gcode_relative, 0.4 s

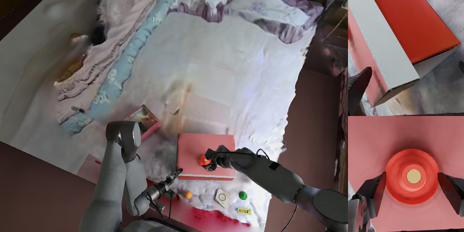R 454 -21 156, 7 40 -91, 98 -18 0, 65. L 348 95 98, 76 -34 -55, -49 25 -83, 100. Camera 120 29 1289, 41 17 -90, 38 -93 0

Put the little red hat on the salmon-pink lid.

T1 G91 G1 X1.1 Y-0.4 Z0.0 A-0.2 B-0.1 C-0.1 S92.5
T2 G91 G1 X-25.5 Y11.2 Z22.2 A0.1 B0.5 C0.1 S100.0
